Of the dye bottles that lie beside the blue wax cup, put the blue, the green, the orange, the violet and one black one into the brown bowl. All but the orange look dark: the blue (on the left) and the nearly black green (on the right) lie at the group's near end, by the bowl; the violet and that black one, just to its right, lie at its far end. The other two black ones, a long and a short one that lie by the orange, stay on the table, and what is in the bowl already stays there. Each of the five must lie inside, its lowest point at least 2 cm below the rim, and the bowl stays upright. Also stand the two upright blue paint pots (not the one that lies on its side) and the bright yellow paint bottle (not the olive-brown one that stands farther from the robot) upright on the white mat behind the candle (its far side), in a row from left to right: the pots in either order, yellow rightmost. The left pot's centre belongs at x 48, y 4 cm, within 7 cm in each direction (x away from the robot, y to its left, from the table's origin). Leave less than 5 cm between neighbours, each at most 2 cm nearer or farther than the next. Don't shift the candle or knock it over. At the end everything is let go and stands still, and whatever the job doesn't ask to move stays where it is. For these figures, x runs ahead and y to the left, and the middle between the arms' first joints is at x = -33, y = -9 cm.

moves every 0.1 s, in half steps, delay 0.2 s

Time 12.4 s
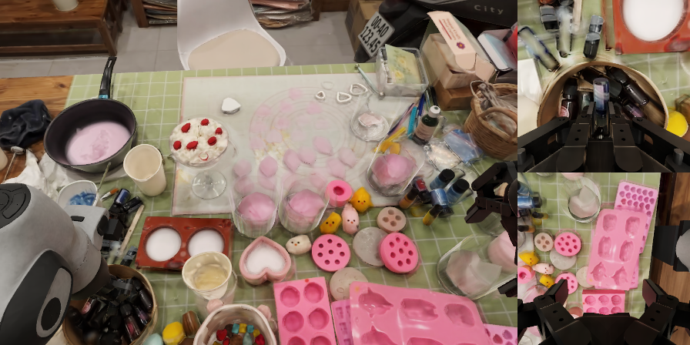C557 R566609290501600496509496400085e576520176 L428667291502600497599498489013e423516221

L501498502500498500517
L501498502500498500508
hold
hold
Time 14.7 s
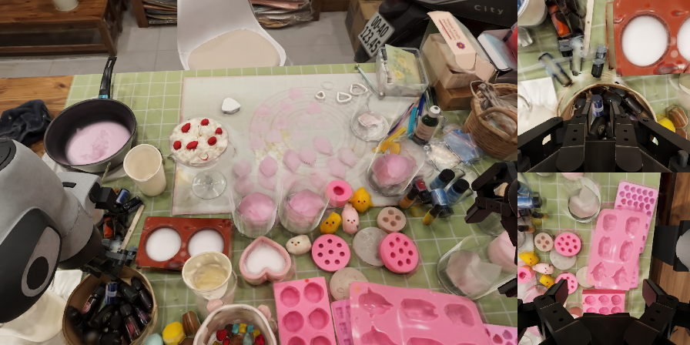C557 R566609290501600496509496400085e576520176 L427656303502600498599498489022e422515219

L493514529497508488500
L496516522499508488500
L500518516498512486500
L496526522497512482500
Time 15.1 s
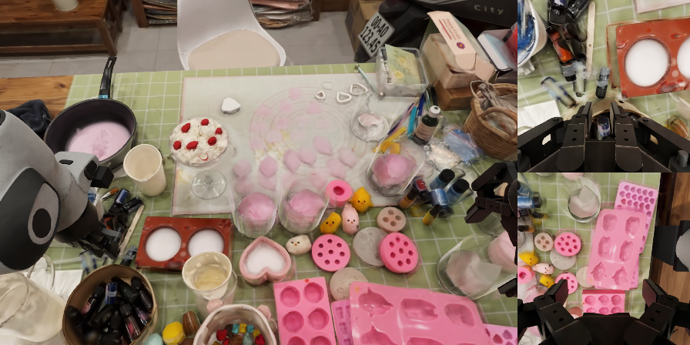C557 R566609290501600496509496400085e576520176 L425659310510599496598490482022e422518227

L497518518499508488500
L501512510499506490500
L503510503499508490500
L500516506499508490500
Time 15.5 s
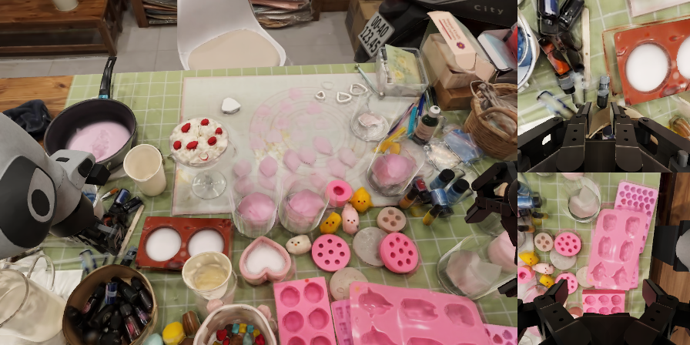C557 R566609290501600496509496400085e576520176 L424662312518598493595481476022e420520233

L496518507499506490500
L502512506500506492500
L501510504502506491500
L501510502500506492500
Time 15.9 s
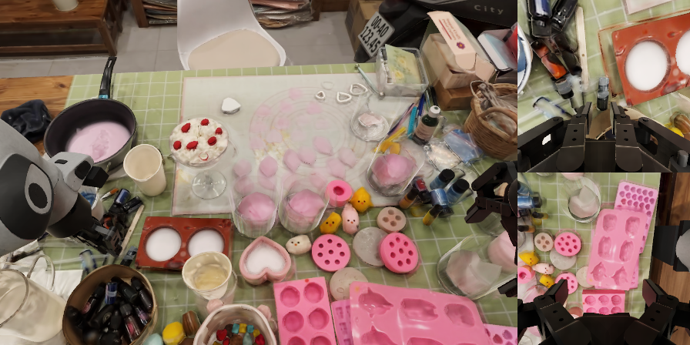C557 R566609290501600496509496400085e576520176 L424665313524597492592475471022e419521236

L500510500500502494500
L499506504
L503502503
hold
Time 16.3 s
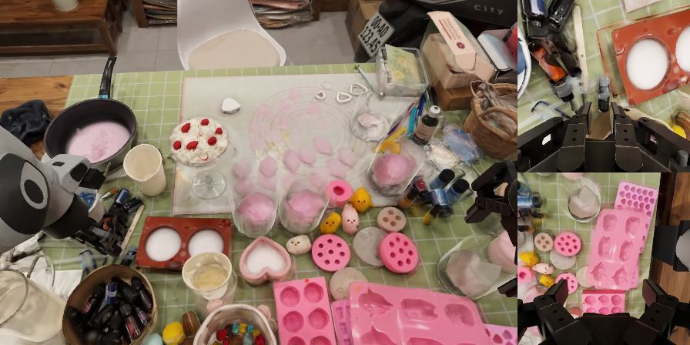C557 R566609290501600496509496400085e576520176 L423666313527596491591472469022e418522237

hold
hold
L504510501
L506516500
L508526498502502499500
